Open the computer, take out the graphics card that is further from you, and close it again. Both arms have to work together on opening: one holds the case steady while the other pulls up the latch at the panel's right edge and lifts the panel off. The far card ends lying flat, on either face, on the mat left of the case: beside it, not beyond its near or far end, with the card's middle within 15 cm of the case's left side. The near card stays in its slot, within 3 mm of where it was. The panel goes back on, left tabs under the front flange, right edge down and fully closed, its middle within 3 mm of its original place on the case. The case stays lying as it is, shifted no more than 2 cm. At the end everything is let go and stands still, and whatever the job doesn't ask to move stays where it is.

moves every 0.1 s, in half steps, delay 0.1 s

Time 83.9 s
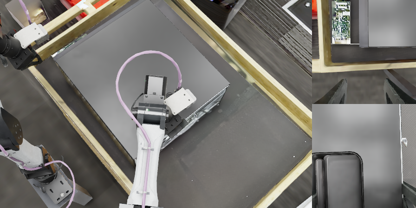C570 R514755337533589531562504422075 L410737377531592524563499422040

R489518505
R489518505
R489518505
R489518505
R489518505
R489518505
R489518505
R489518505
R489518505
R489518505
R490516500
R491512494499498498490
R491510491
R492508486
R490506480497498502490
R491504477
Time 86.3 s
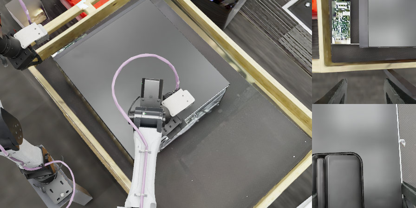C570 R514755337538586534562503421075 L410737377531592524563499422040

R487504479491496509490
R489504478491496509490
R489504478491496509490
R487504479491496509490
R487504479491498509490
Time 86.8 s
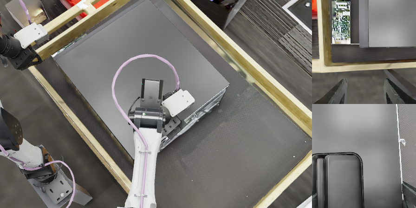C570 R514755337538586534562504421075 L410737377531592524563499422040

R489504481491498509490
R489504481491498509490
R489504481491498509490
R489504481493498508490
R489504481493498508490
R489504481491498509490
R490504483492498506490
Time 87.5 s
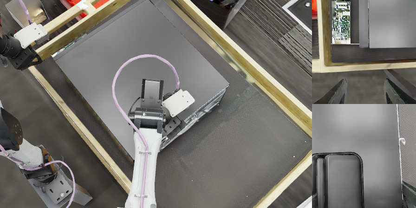C570 R514755337537586534562504422075 L410737377531592524563499422040

R491504484492498506490
R491504484492498506490
R491504484492500506490
R491504484494500505490
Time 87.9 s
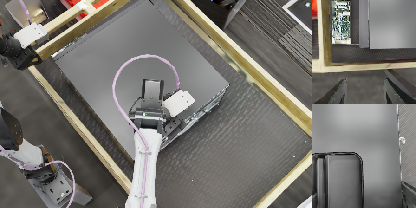C570 R513755337537587534562504422075 L410737377531592524563499422040

R491504484494500505490
R491504484494500505490
R491504484494500505490
R491504484494500505490
R492504486494500505490
R491504484494500505490
R499504488497500502514
R506506491500500500515
R503484490493498490514
R513476491476496468500
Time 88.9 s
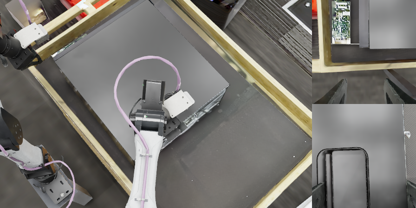C570 R511753337530587538561513422088 L410737377531592524563499422040

R517474493464496454500
R515484487454494447500
R506516451443498450500
R504532420439500453500
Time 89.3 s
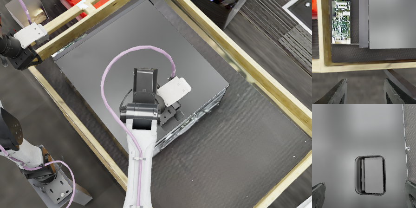C570 R506733341534582546563516424089 L410737377531592524563499422040

R497524401442502458500
R490500401451502459500
R506500424460500462500
R524502445467500462500
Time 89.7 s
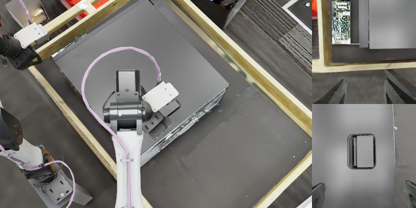C570 R499731332536586536564505423089 L410737377531592524563499422040

R542518462470500462500
R548524475472500461500
R546526481473500463500
R546526481473498463500
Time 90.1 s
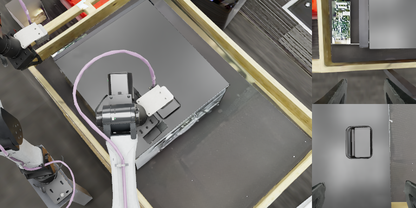C570 R497729329536587534564503423089 L410737377531592524563499422040

R544524485474498464500
R540522493479498468500
R534520500486500473500
R527510500492502479500
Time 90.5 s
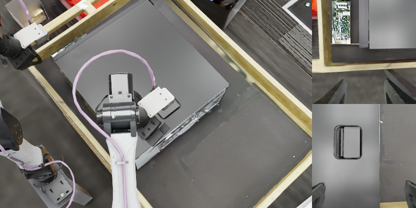C570 R500732327543586526565491425089 L410737377531592524563499422040

R522500499498502484500
R516496501499504488500
R511498502500502493500
R505492504
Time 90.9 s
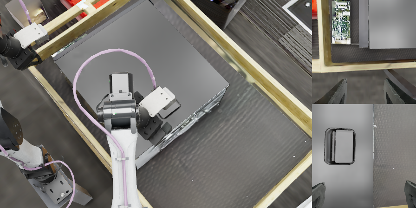C570 R503733326549584524564485425089 L410737377531592524563499422040

R502494499
R497496500
R497496500
R497496500
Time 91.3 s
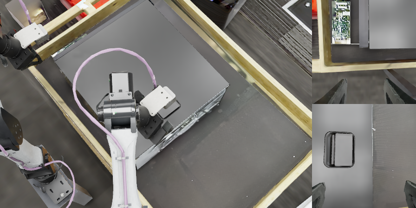C570 R504733327550583524564484424089 L410737377531592524563499422040

hold
hold
hold
hold
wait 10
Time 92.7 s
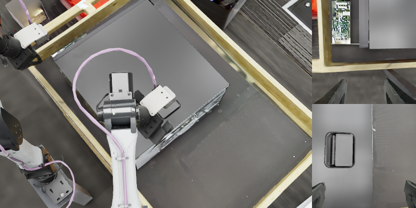C570 R504732327550583525564484424089 L410737377531592524563499422040

hold
hold
hold
hold
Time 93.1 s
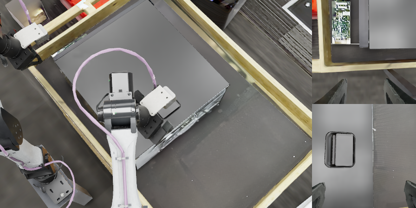C570 R503733327550583525564484424089 L410737377531592524563499422040

done
